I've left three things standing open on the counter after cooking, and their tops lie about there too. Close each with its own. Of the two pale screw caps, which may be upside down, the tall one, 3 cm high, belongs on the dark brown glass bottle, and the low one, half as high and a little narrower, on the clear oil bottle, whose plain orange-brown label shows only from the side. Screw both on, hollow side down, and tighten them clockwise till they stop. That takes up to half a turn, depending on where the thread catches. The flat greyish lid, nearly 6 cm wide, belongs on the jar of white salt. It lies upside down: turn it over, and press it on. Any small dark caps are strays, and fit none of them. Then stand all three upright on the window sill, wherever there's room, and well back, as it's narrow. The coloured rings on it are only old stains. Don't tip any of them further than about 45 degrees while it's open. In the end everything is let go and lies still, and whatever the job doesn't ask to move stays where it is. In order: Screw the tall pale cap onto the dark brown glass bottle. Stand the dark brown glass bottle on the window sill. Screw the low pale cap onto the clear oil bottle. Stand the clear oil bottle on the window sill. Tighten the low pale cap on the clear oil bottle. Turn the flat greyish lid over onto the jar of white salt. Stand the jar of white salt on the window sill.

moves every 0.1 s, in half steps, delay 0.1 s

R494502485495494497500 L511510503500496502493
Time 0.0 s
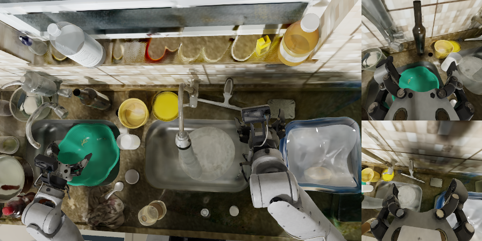C579 R515746278491561579599499512121e562753179 L363773257527530591596502471121e376799141

R491502471492490494500 L523518509503492503494
R487498454487484489500 L534526529510488498487
R484500442485478487500e527454483 L536532547515484494490
R487498456489484490500e528452481 L532532539509490494494
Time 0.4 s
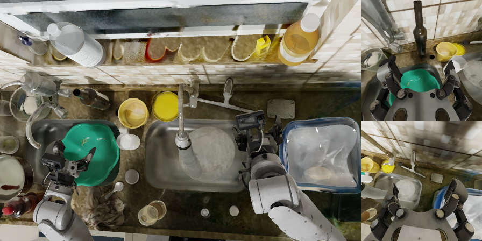C579 R511748270486568572597496523121e564751178 L367776262518525595598505480110e383799140

R500498459490488486500 L525528543507492494492
R490502449486482487500 L516524558509486496493
R489500453487482489500 L520522555507490494495
R493504448486482487500e522440474 L518516547505492495500
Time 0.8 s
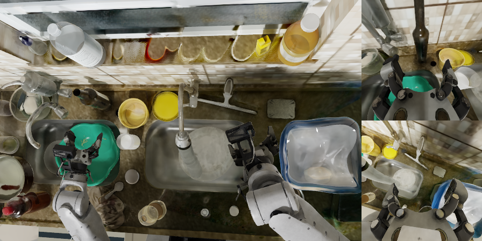C579 R508749260483576563593492536121e568742175 L370782272511518598599503489100e391799142

R493508438484480485500 L509514545503492497500
R499504455489488488500 L510510531e491500515
R499510455489488488500 L507504521500496498495e486500510
R495520439484482485500 L505504521500496500495
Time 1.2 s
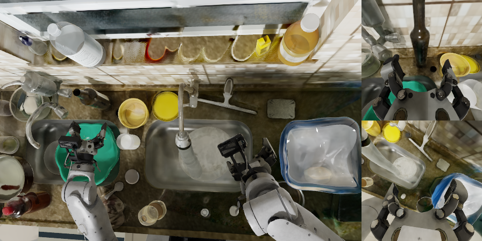C579 R506751249482584552587489548121e572732171 L372785279506517598600501494099e392799146

R498516449488484486500 L507504519
R503518452489486488500 L501502514502498500500
R502528442485484487500 L500500510
R503528444486486487500 L504502509
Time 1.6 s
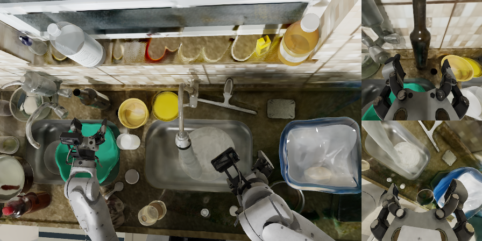C579 R505756238484590540579487560121e573725167 L372786282504516599600501496095e392799147

R499530447488486486500 L501500506
R498536443486482487500
R497538445485482489500
R495542448487484489500
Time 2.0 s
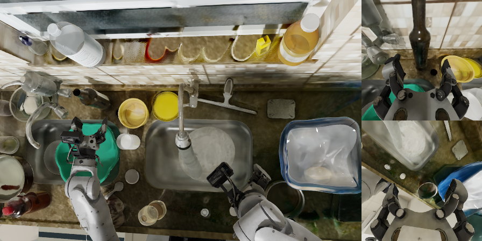C579 R505763226489595529570487570121e574720163 L373786283504516599600501496095e392799148

R493548448487482489500
R491550447487480491500 Le489500497
R488552449488480493500 Le488502495
R486558452488478493500e497486503
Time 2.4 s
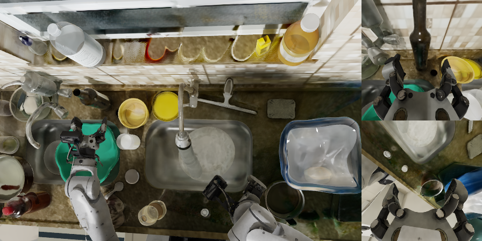C579 R503773216492598519560489579121e574720163 L372786283504516599600500496095e391799148

R486560452485478491500e494480508
R494534468492486494500
R489534474493486496500
R486548466490482494500
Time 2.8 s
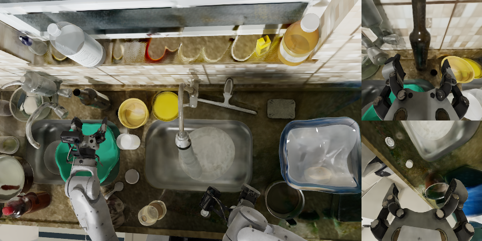C579 R501782208495599511549493587121e573718164 L373786283504516599600501496095e390799148

R483562455488478493500e485484524
R488540468493484496500e489478513
R494536475495486495485
R490542476495486497485
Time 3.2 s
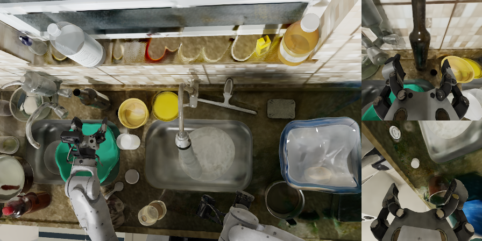C579 R498792202497600505538497592118e571716168 L373786283504516599600500496095e390799148

R490546469491486496491
R492538475493488496500e481482523
R494524485495494497500e483476516
R500518492498496499476
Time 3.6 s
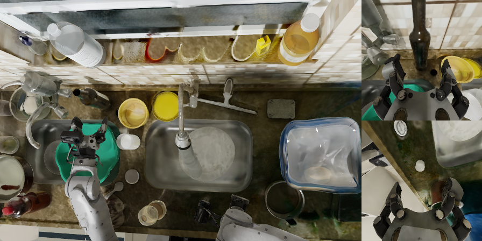C579 R496799197499600500531500595107e569715172 L373786283504516599600500496095e390799148

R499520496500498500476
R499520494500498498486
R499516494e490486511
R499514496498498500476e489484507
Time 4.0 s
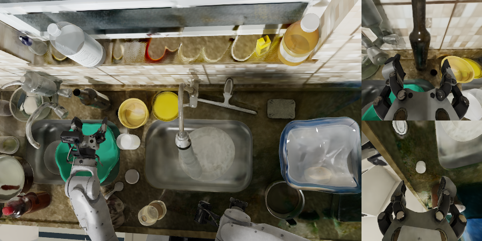C579 R496803196500600500529500596084e567714174 L373786283504516599600500496095e390799148

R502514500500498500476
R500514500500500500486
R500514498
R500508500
